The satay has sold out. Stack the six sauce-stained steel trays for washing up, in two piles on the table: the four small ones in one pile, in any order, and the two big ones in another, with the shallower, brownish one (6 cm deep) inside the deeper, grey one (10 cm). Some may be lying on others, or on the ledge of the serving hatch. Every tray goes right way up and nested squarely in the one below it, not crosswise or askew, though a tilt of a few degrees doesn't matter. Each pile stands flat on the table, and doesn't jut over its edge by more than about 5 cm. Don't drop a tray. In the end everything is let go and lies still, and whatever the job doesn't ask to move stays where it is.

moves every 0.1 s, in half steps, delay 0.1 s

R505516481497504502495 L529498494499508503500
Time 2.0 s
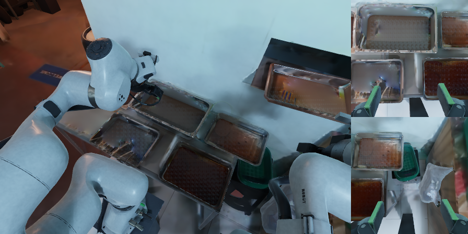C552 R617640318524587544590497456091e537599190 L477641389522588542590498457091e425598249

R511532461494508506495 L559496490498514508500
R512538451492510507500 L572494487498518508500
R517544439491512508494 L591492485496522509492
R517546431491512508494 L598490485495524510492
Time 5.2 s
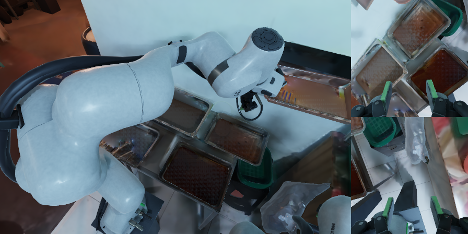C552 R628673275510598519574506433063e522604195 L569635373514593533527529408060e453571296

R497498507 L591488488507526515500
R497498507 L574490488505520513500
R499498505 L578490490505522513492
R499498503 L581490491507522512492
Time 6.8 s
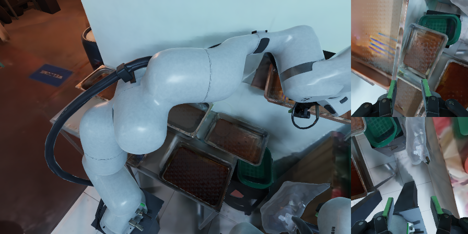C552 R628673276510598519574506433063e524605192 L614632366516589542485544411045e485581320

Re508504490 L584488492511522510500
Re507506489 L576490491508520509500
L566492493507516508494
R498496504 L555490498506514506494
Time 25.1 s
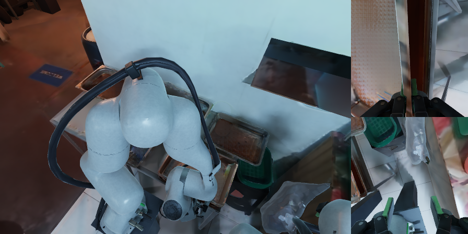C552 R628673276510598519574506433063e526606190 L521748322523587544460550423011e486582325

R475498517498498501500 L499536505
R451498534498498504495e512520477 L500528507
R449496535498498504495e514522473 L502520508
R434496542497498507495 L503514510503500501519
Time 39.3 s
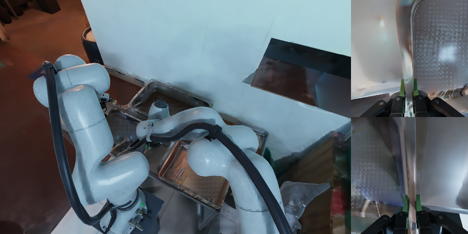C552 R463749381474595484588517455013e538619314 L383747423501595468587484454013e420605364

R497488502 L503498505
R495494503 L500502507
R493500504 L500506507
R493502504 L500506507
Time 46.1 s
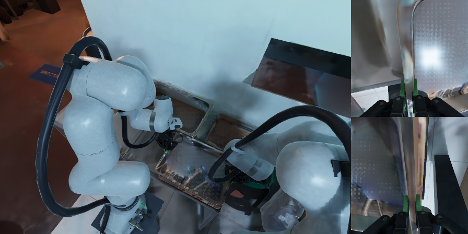C552 R571740328472595485587519454013e576579279 L492740369504594467587481455013e459579338

R506492487 L509500495
R502490492 L504500500
R500492496
R498494497 L500498504
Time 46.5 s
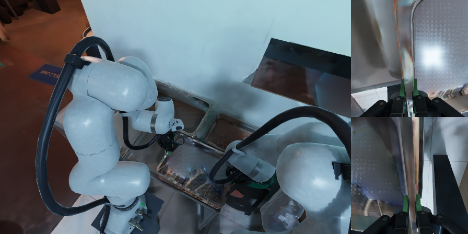C552 R572739327473595486587518454013e576578278 L493740368503595468587481454013e459579338

R496496498 L498498504
R495498499 L498498504
R493500497 L498498504
R493500497 L495498503
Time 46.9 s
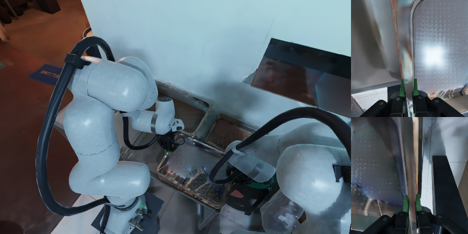C552 R573739327473595486587517454013e576578277 L493740369503595468587481454013e459579338

R493500497 L497498502
R493500497 L498498504
R493500497 L498496504
R495500499 L498496504
R495500499 L499496505
R496502498 L499496505
R494508494492500502490 L497504502495502503490
R491514489487502505490 L496510498487502505490
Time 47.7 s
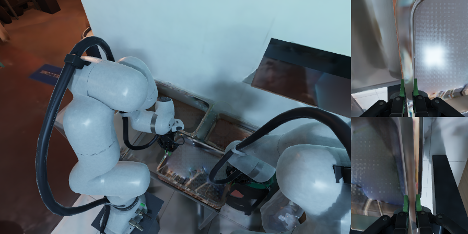C552 R572739327473595485587517454013e576578277 L493740368503595468587482454013e459579338

R495522491484502508490 L497520499484502508490
R500534500485502509490 L503528505482502509490
R506538506486500508490 L508532509485502509490
R509542507488500507490 L511534510485500509490
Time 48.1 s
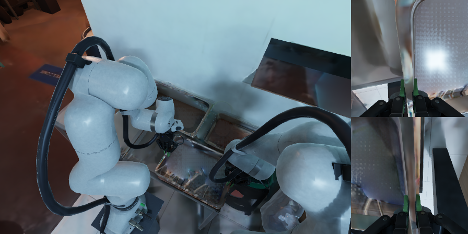C552 R570740325470593478586516452013e577579279 L492741367500593463587481454013e459580341

R510534508491500505490 L511528510490500506490
R510528508 L509522511493500504490
R511522514 L512514516
R514518520 L513510522
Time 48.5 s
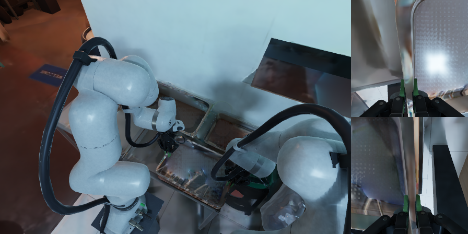C552 R571742326469592476586516452013e579581282 L492744368499592461587481455014e460582345

R512518516501500502490 L512510521
R510520513 L509512515497500502490
R506526506506500499490 L507520508502500499490
R505532501510500497490 L505526504507500496490
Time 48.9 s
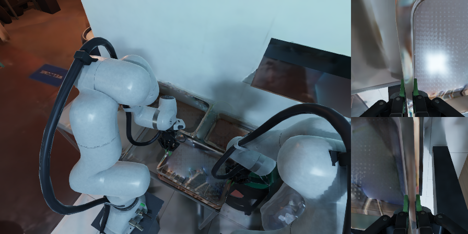C552 R572742328469592476586516452013e579582283 L493744370500592461587481454014e460583345

R504538500515500493490 L504532502511500496490
R501542495518500491490 L501534497515500493490
R502536496515500493490 L502528496510500494490
R503528498512500497490 L503520498507500496490
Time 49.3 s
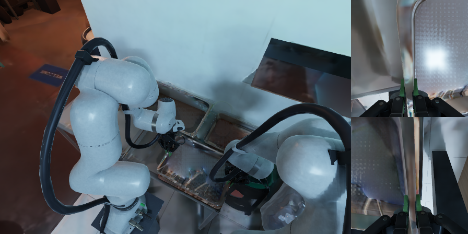C552 R572745328473594481587516453013e579582283 L493746370502594467587482454014e460583346

R505520501509500499516 L504514500502500496516
R507518503507500500516 L505512501501500497516
R507516503505500501516 L505512501501500497516
R508516502505500501508 L503512501499500498508
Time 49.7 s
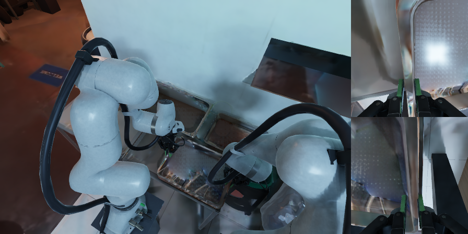C552 R571745328473595483587516453029e579582284 L494747370502595468586482453030e460583346

R509516499 L500512500
R510516494 L497510499
R509514492 L498508501
R509510492 L498504504
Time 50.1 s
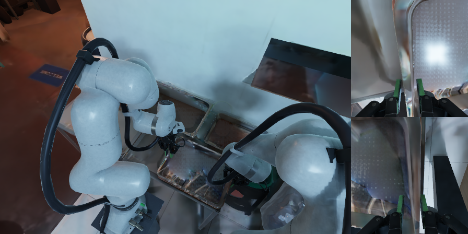C552 R571747328473595485587517453029e580583285 L494748369503595468586482453029e460584347

R509504495 L497502507
R506500499 L498500508
R503498501 L500500507
R511466510 L500472516
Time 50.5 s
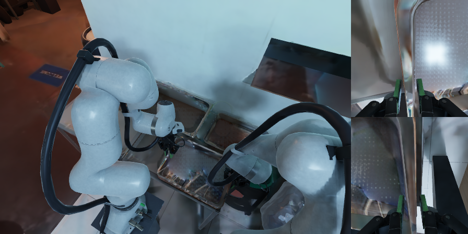C552 R572748327473595484587517453029e580583285 L494748370503595468587481454029e460584347

R519438516 L502444527
R534398529 L503408540
R544368534 L503376547
R561384540503500498500 L521384550502502499500
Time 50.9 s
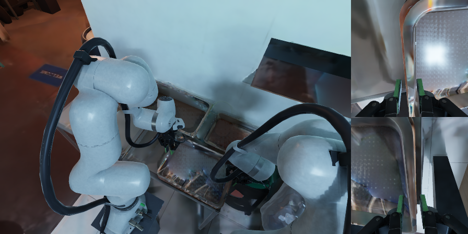C552 R576740332471595486586519453029e579580280 L495742376503595468587481454029e459582344

R574414542508502498500 L541406548503502498500
R579446541510502497500 L557432540505502497500
R558474526 L547460521
R557492529504500500500 L555480518501498497500
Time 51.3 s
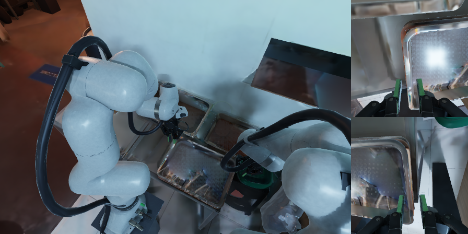C552 R587729339473596493585521452029e577577273 L501730386504596473586482451029e459578337

R559502537507500500500 L566492521501496497500
R571510548510502501500 L580500529501496497500
R562512545510502501500 L573504524
R563516551511502503500 L577508531502498499500
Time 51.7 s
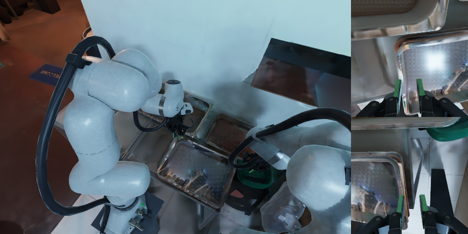C552 R596729343474596498585522452029e580578274 L509729390506596475586482452029e460579339

R565518557513504502500 L577512535503498498500
R571518564515504502500 L584512543506498499500
R558516554513504502500 L570512535506498499500
R561518554513504502505 L572514538506498499500
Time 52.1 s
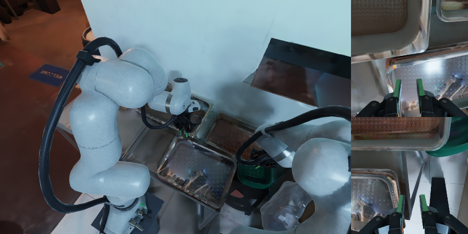C552 R607731350473596506584526452029e586581278 L520730396509597477585481452029e463583345

R566518559514504501505 L574514542506498499500
R572518566515504502505 L580514548509496499500
R559516556513502502500 L566514540507496500500
R562516556513502502500 L569514540507498500506
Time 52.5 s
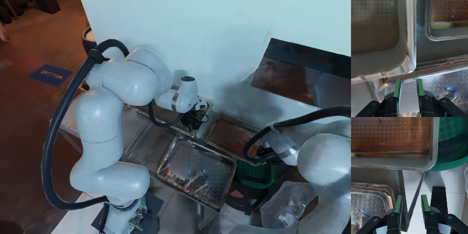C552 R616732356474596513583529452034e591584281 L529731401511597480586481452029e466586350

R565518561515504502500 L572516543507498500506
R571518567517504501500 L581516549509498499505
R557514559515504502500 L569514540507498500500
R559516560515504502500 L571516541507498500500
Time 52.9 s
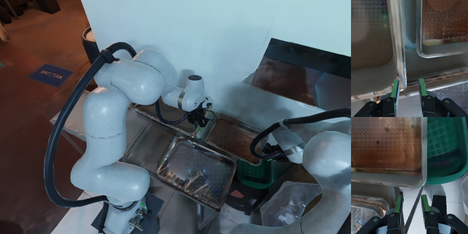C552 R626734363474595520582532453034e597588284 L539732407512598484585481451035e469591354

R561516566515504502500 L573516545507496500500
R568516571517504501500 L580516552509496499500
R553514561514502501500 L567514541507496500500
R548514557513502502500 L570516542509498499500
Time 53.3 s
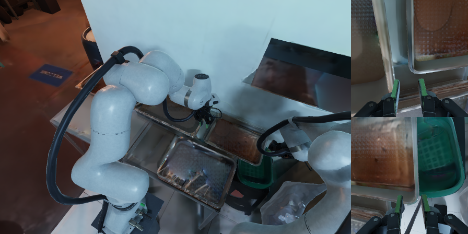C552 R636736369475593527581535453034e602593286 L549733413514598487585481452035e474595358

R540512551511502503500 L567516541509498499500
R536510548511502503500 L567514541509498499500
R531508544511502503500 L562514537507498500500
R520506537508502502500 L547512528505498501500
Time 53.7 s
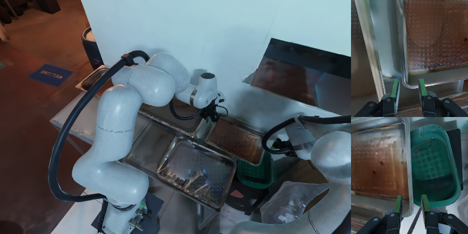C552 R643738374476592532580538454034e607597288 L559735419516598490585481451035e478601361

R509504530505500501500 L538512524
R500500523 L531510521504496502500
R495498519 L527508519e529518499
R494498517 L524508513e528516497
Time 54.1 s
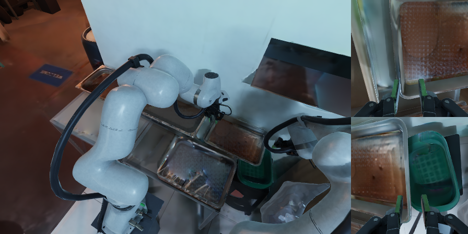C552 R644738376476591533580538454034e608599288 L563736422517598492585481451035e481604362

R495498515 L524506509502498503500
R497500514 L526504505
R498500508 L524504504501498502500
L522504505
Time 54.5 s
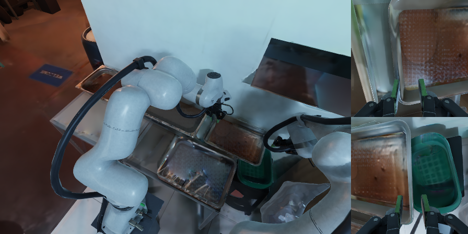C552 R644738377475591534581539455034e609599288 L566736424517598494585482450035e483605362

L515504502
L511504498
L507502496
L503502493
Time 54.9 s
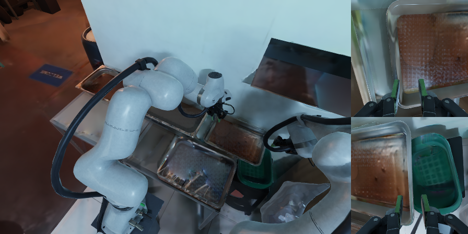C552 R644738378475591534580539455034e609599289 L567736425518598494585482450035e484607363

L503500493
L503500493
L503500493
L500500493
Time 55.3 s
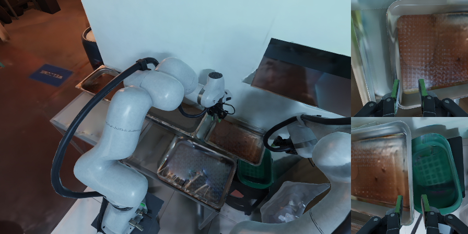C552 R644738378475591534580539455034e609599288 L568737425517598494585482451035e484607362

L500500496
hold
hold
hold
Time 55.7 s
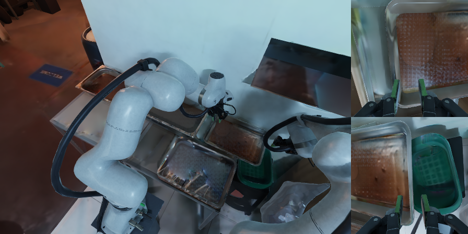C552 R644738378475591534580539455034e609599289 L568737424516599494586483451035e485607362

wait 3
R492520507
R488542514
R480568526
R477588535
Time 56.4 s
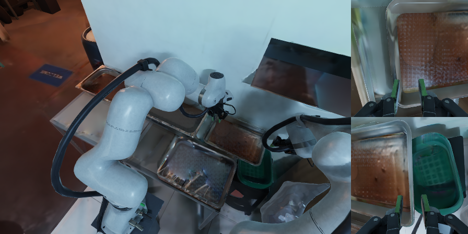C552 R642741378475591534580539455034e610601290 L568737424516599494586483451035e485607362

R483578534
R484580535
R488580538
R489574537
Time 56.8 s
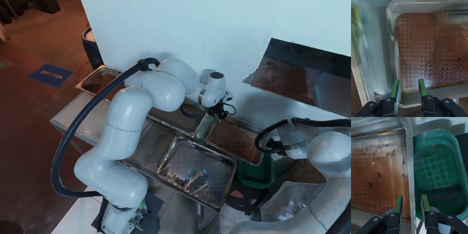C552 R638752382475591533580539454034e612609295 L568737424516599494586483451035e485607362

R488570535
R495550526
R501530521
R504514514502498499466
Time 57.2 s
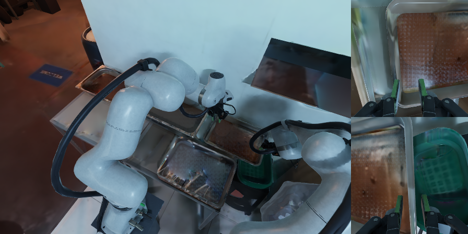C552 R636761385475591533580539454033e614615298 L568737424516599494586483451035e485607362

R506504510502498499466
R504502507502498499468
R501504506502498499478
R499504503502498499488
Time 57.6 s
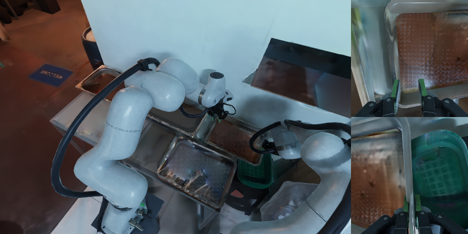C552 R637761386475591534580539454012e614616299 L568737424516599494586483451035e485607362

R499504503502498499488
R499504503500498500488
R499504503
R498504501
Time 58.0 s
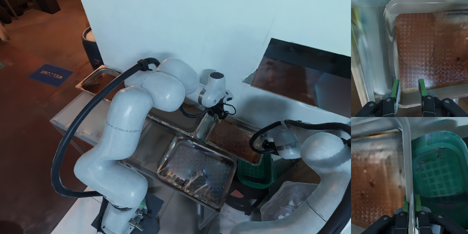C552 R637761386475591534580539455012e614616299 L568737424516598494586483451035e485607362

R500504500
R499504498
R508504493 L502516499
R518504487 L505534497
R530504480 L510556497
R544504471 L515574498
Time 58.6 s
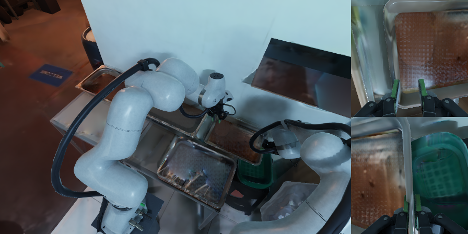C552 R638761386475590534580539455012e615617299 L567739423516598492586483452035e485608363

R552504466 L521580504
R555502463 L526582508
R541502468 L527580510506500499500
R525500476 L524580513509500499500
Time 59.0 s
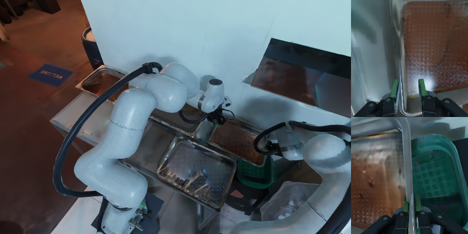C552 R644761383475590535580539454012e616617298 L569750421516598490586481453035e488614366

R513498483 L524576516509500499500
R506496487 L522574517509500499500
R504496488 L519554519510502501500
R504496488 L514536520510502501500
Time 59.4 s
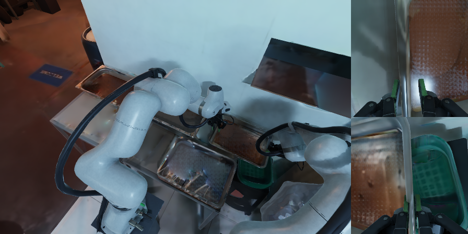C552 R645762383475590535580540454012e617618297 L570759420517598490586480453035e490620368

R504496488 L512518521510502501500
R504496488 L510508520510502501500
R504496491 L507506519508502502465
R500496493 L505508516508502502465
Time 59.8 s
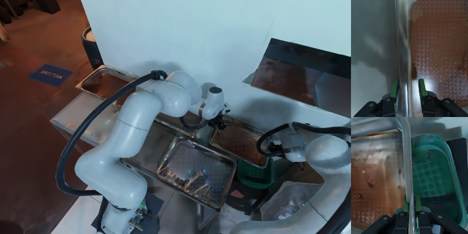C552 R646762382475590534580540455012e618618297 L571760421517598491586481453027e491623368

R498496497 L503510512508502502468
R496494498 L502508508505500501478
R496496498 L502506503503500501487
R496494500 L499506503501500502487
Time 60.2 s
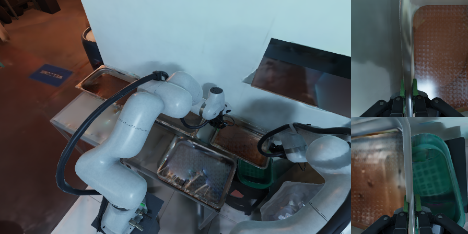C552 R646762381475591534580539455012e618618296 L572761422517598493586482452013e492623368

R496494500 L499506503501500502487
R494494501 L499506503
R494494501 L497506502
R494496501 L497506502
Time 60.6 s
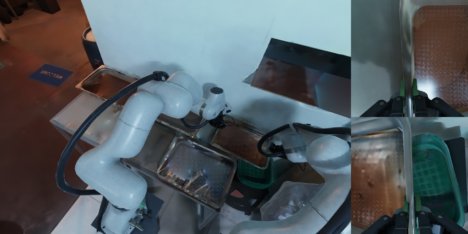C552 R646762381475591534580539455012e618618296 L572761423517598494586482452013e492623368

R494496501 L497506502
R495484499 L496494500
R495474499 L495482499
R495454499 L493460497
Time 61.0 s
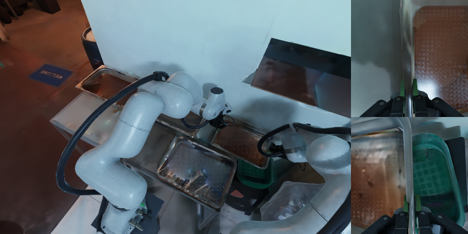C552 R646761381475591534580539455012e617616296 L572761423517598494586483451013e492623368

R496434498 L494438494
R496422498 L494424494
R495418496 L491414489
R494438494 L486426485
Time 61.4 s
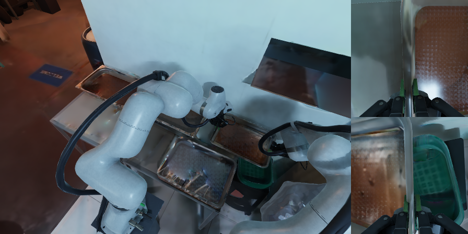C552 R646754381475591534580539455012e616612295 L574756425517598496585483450014e492621367

R491458493 L483442480
R491476493 L482458478495496503490
R494484494 L482468478495496503490
R496488498 L483470480494496501490
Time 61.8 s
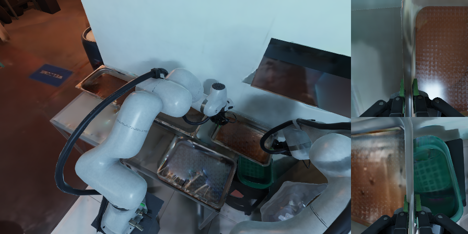C552 R645751380475591533580539455012e614609293 L573753424517599496585483450014e491618366

R497486499 L487470482496496500490
R499488503 L490472487
R504490502 L494478490
R505496504 L498488492
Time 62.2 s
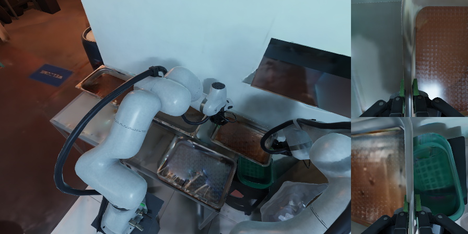C552 R645749380474591533580540455012e614608293 L571750422516599495586484452014e490616365

R507502503 L500496496
R507504503 L501502497
R507504503 L503506501
R507504503 L504506502
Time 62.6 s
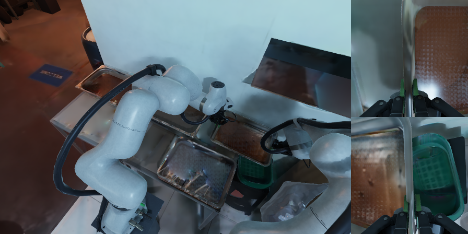C552 R645749380474591533580540455012e614607293 L571749422516599494586483453013e489614365

R507504503 L504506502
R505504504 L504504502
R505504504 L504504502
R505504504 L505504504
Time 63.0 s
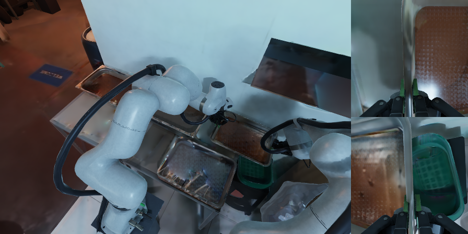C552 R645749380474591533580540455012e614608293 L571749422517598494586483453013e489614365

R504504502 L505504504
R504504502 L505504504
R498476497 L499476498
R492446491 L493448492
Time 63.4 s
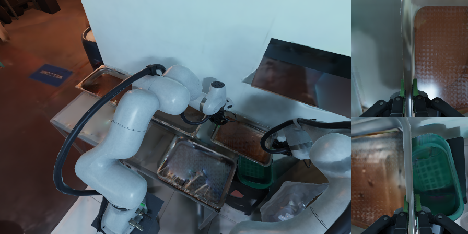C552 R645749380474591533580539455012e613606292 L571749421517598494586483452013e489613364

R473416474 L473418474
R450392455 L450396455
R427400437 L426402435
R410414424 L410416424
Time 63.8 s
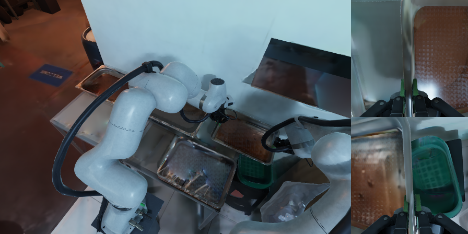C552 R643740378476591534580538454012e609600289 L569739420518598494586481452013e485607362

R410436424 L410438424
R410454424 L409458422
R412464427 L410472424503498501490
R420470434 L417478428
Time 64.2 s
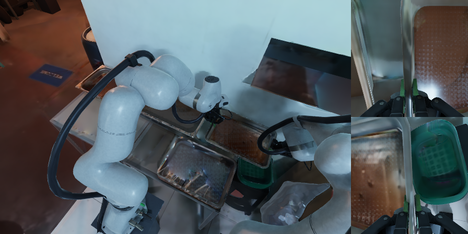C552 R630734368475591533579539453012e602590282 L556733409516598492586482452013e478595355

R419474435503494498490 L416482429
R419474435503494498490 L416482429
R423474439503494498490 L421482435
R421474438503494498490 L419482435
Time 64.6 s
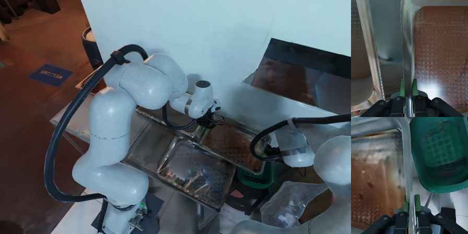C552 R619733359474591533580539454012e597585278 L545733400517598492586482453013e473589349

R419474439503494498490 L417482436506498499490
R422476444503496498490 L423482441506498499490
R420476445503494498490 L420482441506498499490
R419476446503494498490 L418482442506498499490
